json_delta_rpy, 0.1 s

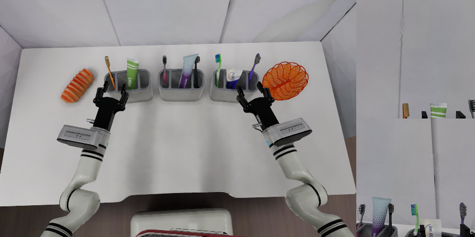R 456 -204 184, 94 29 -17, 28 -96 -7, 57. L 465 199 189, 98 -21 -8, -20 -98 3, 48. Camera 151 21 877, 30 -1 -95, -2 -100 1

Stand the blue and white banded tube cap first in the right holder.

{"right": {"position": {"x": 0.3, "y": 0.1, "z": 0.3}, "grip": 0.95}, "left": {"grip": 0.80}}
